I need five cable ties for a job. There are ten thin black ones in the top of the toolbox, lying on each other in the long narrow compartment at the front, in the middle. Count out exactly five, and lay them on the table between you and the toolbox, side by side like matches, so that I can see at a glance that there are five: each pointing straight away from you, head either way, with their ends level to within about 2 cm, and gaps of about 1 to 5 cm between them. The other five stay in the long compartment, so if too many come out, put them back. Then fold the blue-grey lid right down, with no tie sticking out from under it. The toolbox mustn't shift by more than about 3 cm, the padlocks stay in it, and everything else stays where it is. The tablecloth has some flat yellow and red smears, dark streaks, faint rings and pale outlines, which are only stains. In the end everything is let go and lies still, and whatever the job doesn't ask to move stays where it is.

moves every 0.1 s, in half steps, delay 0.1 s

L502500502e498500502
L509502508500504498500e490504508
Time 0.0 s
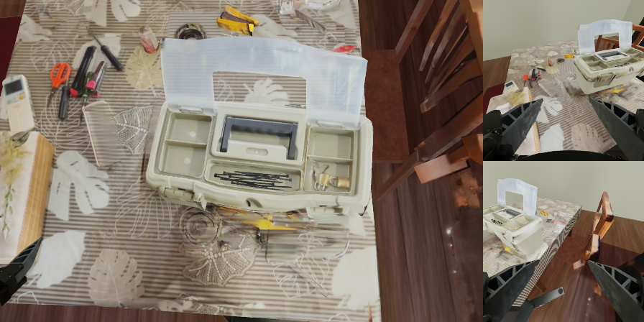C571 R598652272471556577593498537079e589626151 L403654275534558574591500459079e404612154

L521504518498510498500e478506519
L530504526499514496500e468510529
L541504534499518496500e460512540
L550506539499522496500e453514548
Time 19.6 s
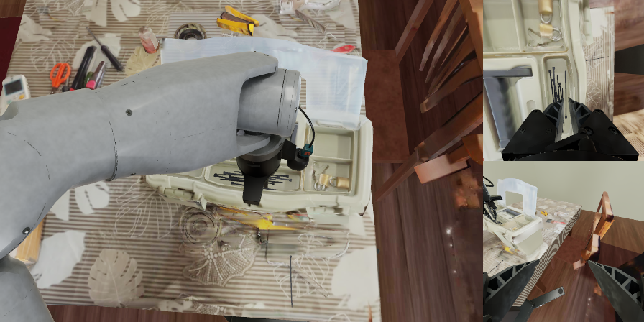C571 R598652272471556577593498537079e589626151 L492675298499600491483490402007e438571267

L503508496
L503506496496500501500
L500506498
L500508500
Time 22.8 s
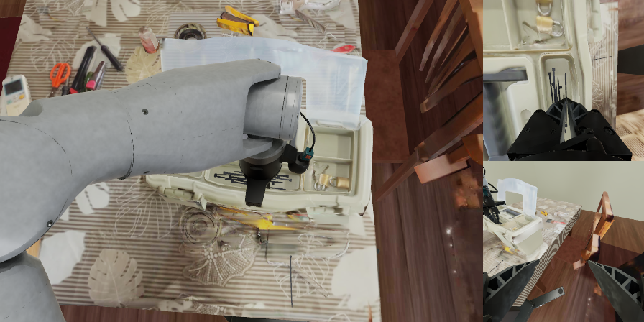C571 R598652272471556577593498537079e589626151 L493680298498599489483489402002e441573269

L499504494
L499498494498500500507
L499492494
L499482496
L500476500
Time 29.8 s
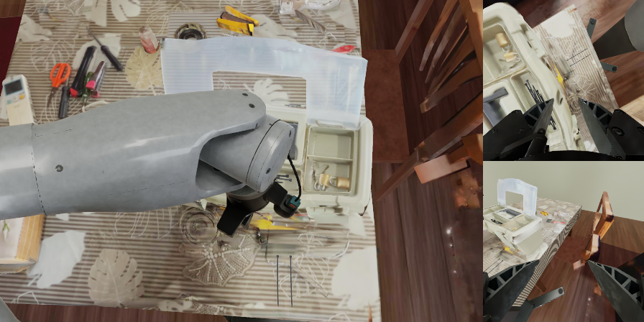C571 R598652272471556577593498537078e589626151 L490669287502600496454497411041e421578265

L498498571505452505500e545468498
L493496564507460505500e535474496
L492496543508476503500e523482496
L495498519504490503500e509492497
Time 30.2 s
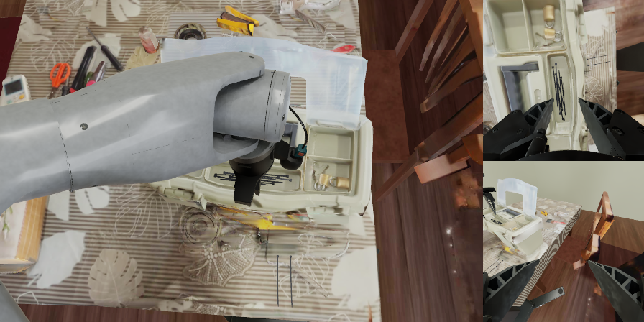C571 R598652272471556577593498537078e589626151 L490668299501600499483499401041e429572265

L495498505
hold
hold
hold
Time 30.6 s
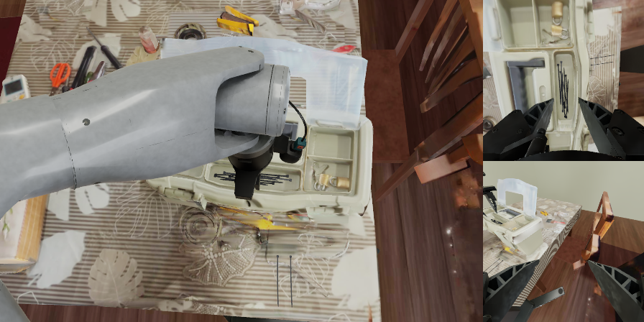C571 R598652272471556577593498537078e589626151 L490668301500600500486500401041e430571265

L510506502502502500467
L520512500502502498467
L527514497502502498480
L527514497504502499500e532490502
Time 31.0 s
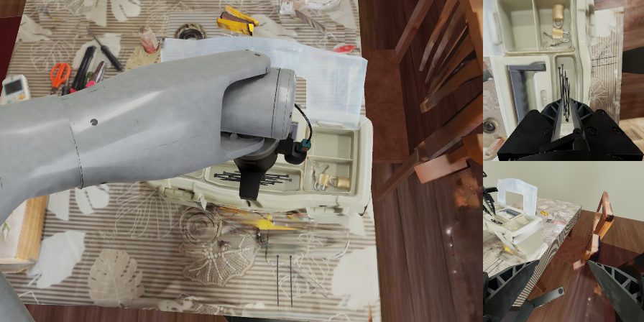C571 R598652272471556577593498537078e589626151 L492669301500600501485501401010e431572266

L529514497e538484501
L520512500
L516510501502502500500
L516510501
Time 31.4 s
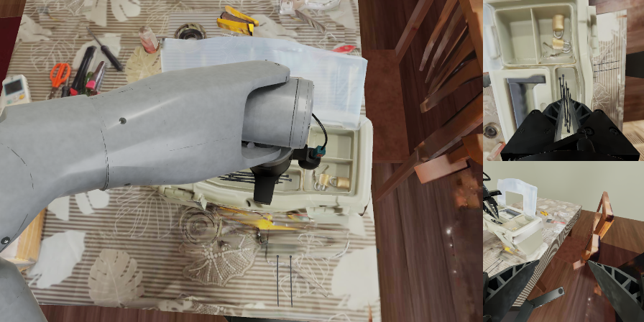C571 R598652272471556577593498537078e589626151 L497672301501600503484503401008e437570267

L516508499502500500500e527488497
L516508499e532484493
L512506502506502501500
L512508502
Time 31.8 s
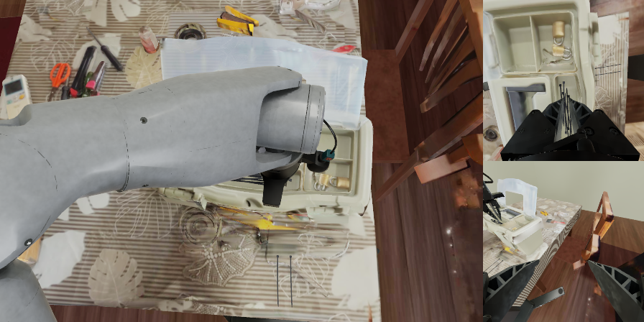C571 R598652272471556577593498537078e589626151 L500673301501600505484505401008e441569267

L513508496
L513506496e525488494
L512504500e528484491
L505504505504502501500
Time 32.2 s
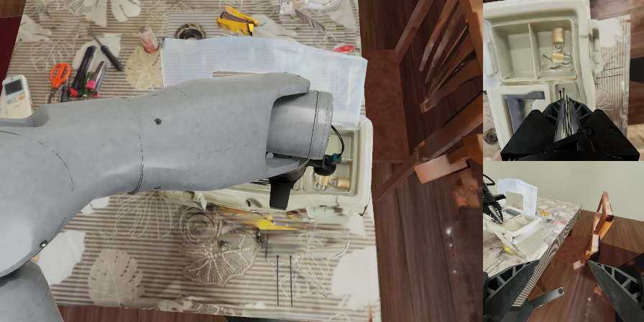C571 R598652272471556577593498537078e589626151 L503675300502600505483506402008e444569267

L506504503
L507504497
L509504497e519492495
L508504499e521490494
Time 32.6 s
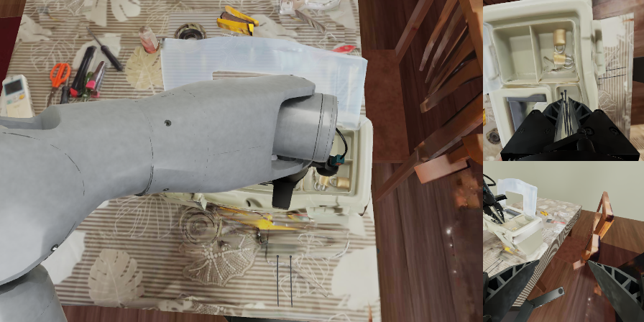C571 R598652272471556577593498537078e589626151 L504676300502600507482507402008e446568266

L505502505
L506504503504500501500
L506504501
L505504497
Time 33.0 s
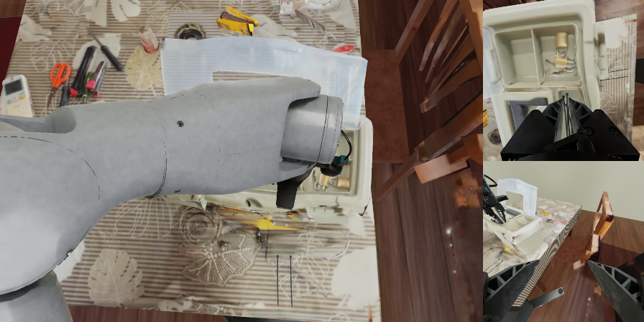C571 R598652272471556577593498537078e589626151 L505676301501600508482508402008e449567265

L502504498
L502506498e513494494
L500508498e515494495
L498508502
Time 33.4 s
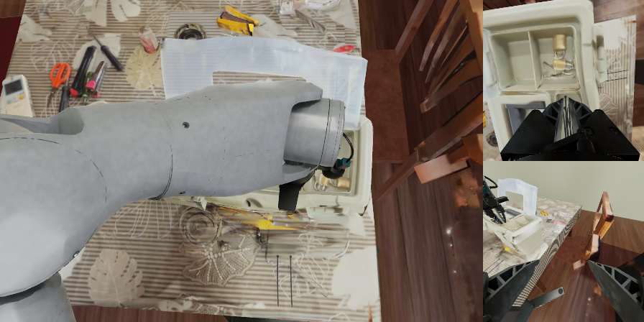C571 R598652272471556577593498537078e589626151 L506677300502600508482508402008e450567265

L498506502
hold
hold
hold
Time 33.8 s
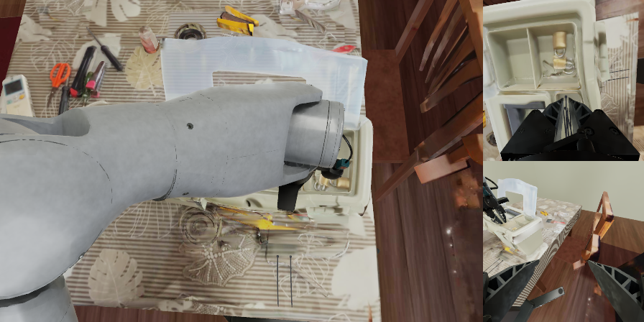C571 R598652272471556577593498537078e589626151 L506678301501600508482508402008e451567265

hold
L500504500
L500506500
L498506498
L498508498
L498508498
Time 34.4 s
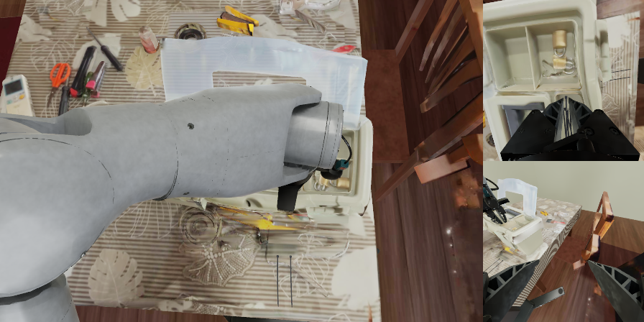C571 R598652272471556577593498537078e589626151 L506679301501600508482509402008e451567265

L498508498
L500506498
L500506498
L500508498
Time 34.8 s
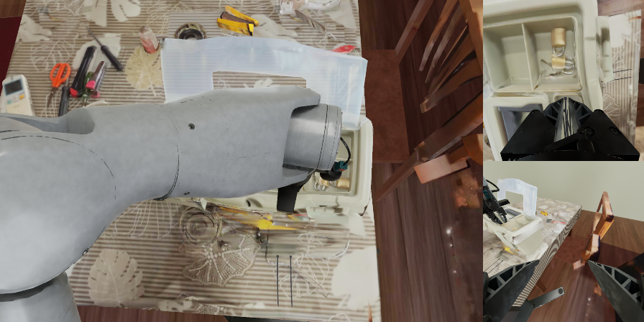C571 R598652272471556577593498537078e589626151 L506680300501600508482508402008e452568266

L500506500
L498504500e509496497
L498504498e509496497
L498504498
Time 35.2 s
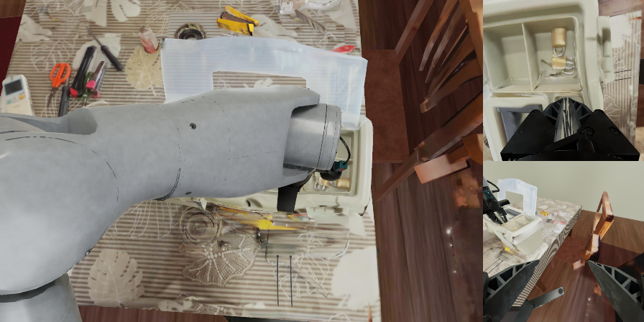C571 R598652272471556577593498537078e589626151 L506680301502600508483508402008e452567266

L498504498
L498504498
L498504498
L498504498
L498504498500500500495
L498504498500500500495
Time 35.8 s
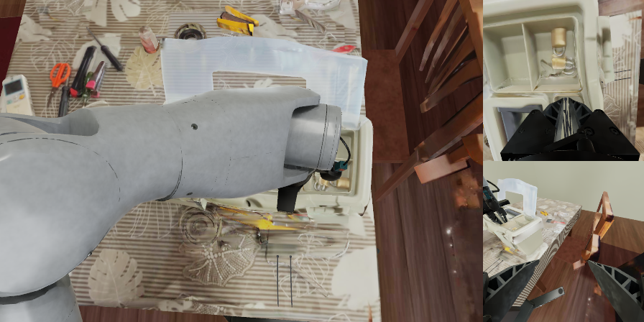C571 R598652272471556577593498537078e589626151 L506680300502600508483508402006e452567265

L498504500
L498500500
hold
hold
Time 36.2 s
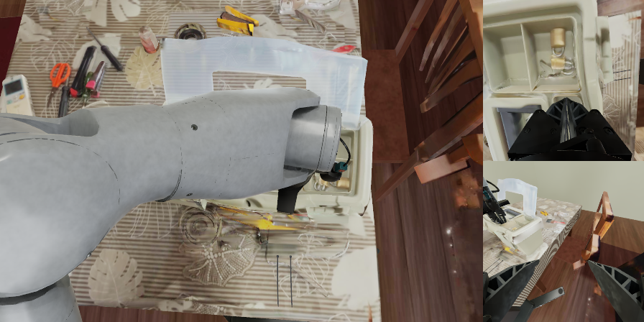C571 R598652272471556577593498537078e589626151 L506680300502600508483509402002e452567265

L498494500
L498488500
L500478502
L500474502
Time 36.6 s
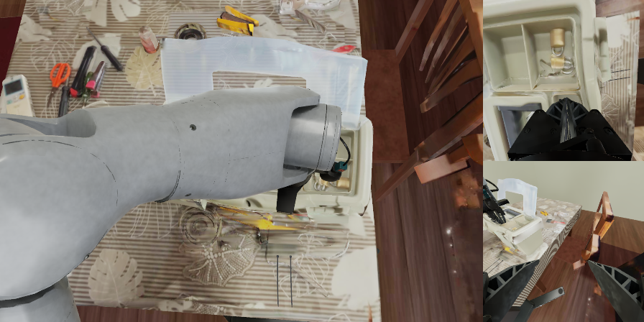C571 R598652272471556577593498537078e589626151 L505679300502600508483508402002e452566265

L500466502
L500460502
L502452502496500501500
L502450502489500502500
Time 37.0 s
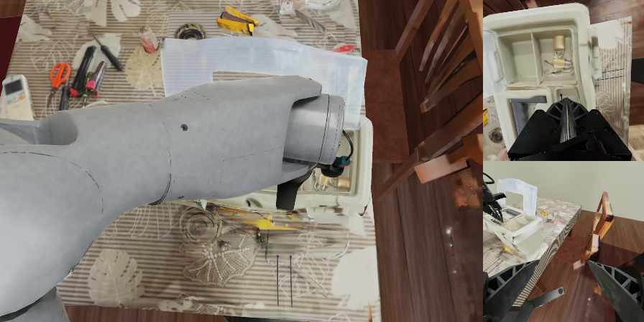C571 R598652272471556577593498537078e589626151 L505672300501600507482507402002e451563262

L503468507
L503488507
hold
hold
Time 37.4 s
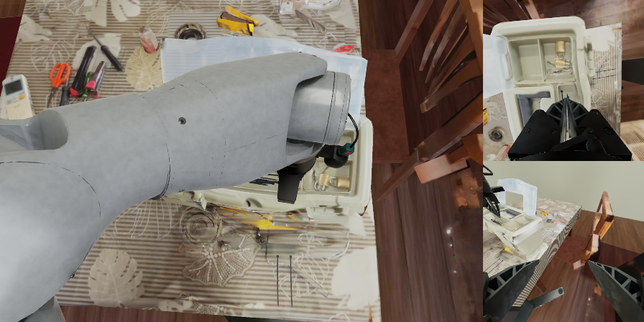C571 R598652272471556577593498537078e589626151 L505667300500600503482503402002e451562261

L501500492500504500500e496500499
L502504468494516499500e486502501
L502508433488532498500e471506505
L499508404484544497500e456510508
L496504386485554495500e444514508
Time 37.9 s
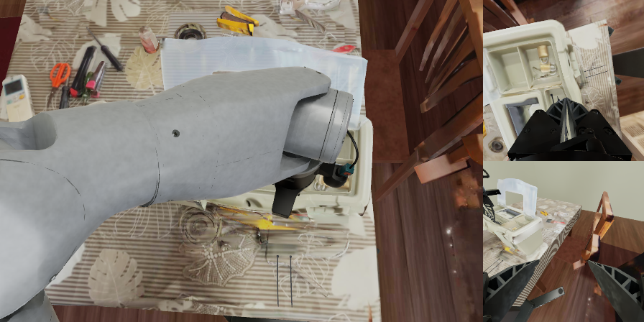C571 R598652272471556577593498537078e589626151 L505668291500600498467498406002e448562261

L489496380487564496500e438518507
L480490383491568494500e434520506
L476484396497568493500e433522502
L468482415503566494500e435524501
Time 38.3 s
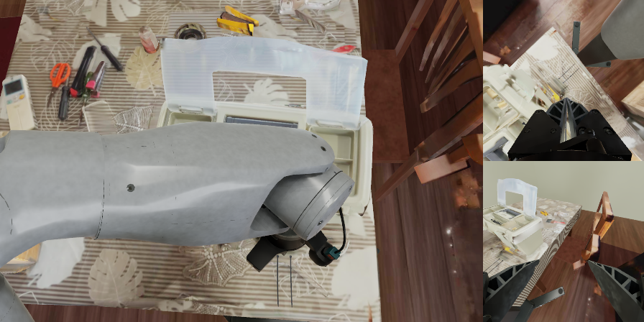C571 R598652272471556577593498537078e589626151 L501668269500600492428494431002e436566262

L469482434507560495500e443524500
L474486453509550495500e452522497
L479488470511538498500e464516498
L487492483507522497500e478510498
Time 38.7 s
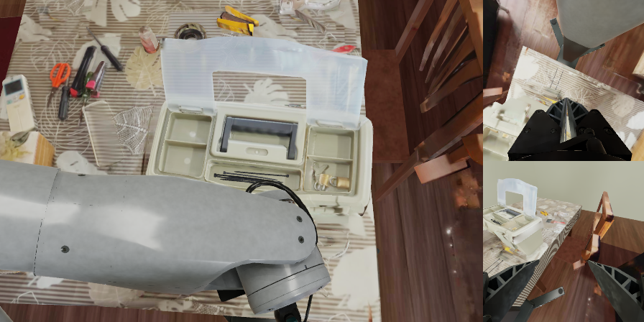C571 R598652272471556577593498537078e589626151 L495665258499600498406498465002e426570262

L497496491502508498500e488506498
hold
hold
hold
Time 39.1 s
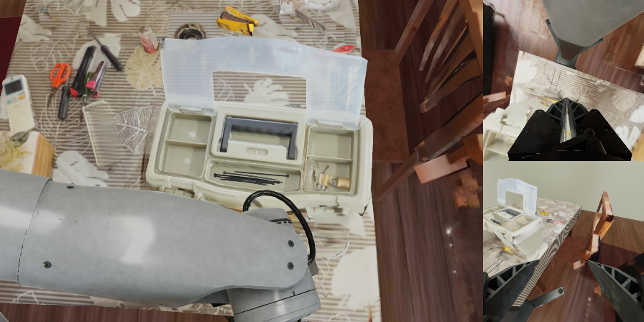C571 R598652272471556577593498537078e589626151 L494664256500600500404500471002e424571262

hold
L499512504e503506507
L500544512500504502500e514522523
L500588514499508504500e531544542
L499626508499512506500e545564557
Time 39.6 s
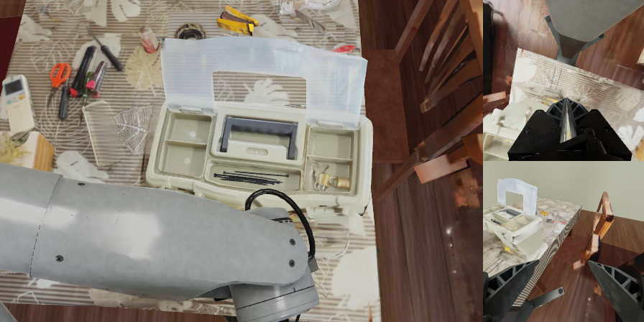C571 R598652272471556577593498537078e589626151 L495670259500600502404500473002e426574265

L493650493497518506500e554582560
L491660472495524505500e557596555
L490654452495528503500e557600547
L493634438494528499500e551594533
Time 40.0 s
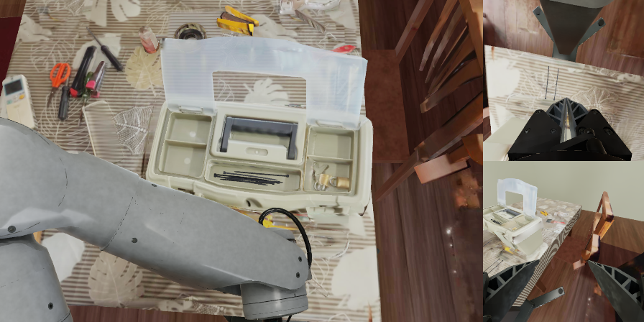C571 R598652272471556577593498537078e589626151 L495699258499600503401499488002e435589275

L493602438492524499500e539576521
L494562456494516499500e525548510
L496526479498506500500e511520504
L497506495
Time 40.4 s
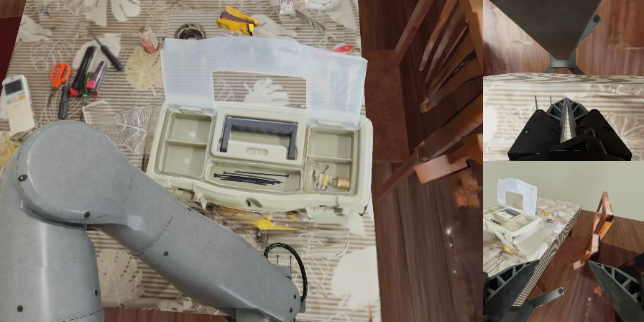C571 R598652272471556577593498537078e589626151 L494716249500600500400500502002e442603280

hold
hold
hold
L500500500500500500540
L500498500500500500540
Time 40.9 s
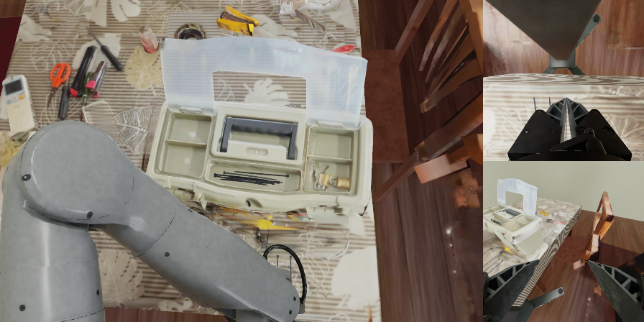C571 R598652272471556577593498537078e589626151 L494716249500600500400500502007e443603280

L500486500500500500528
L500472500500500500509
L501440508500484500500
L499414516500466500500
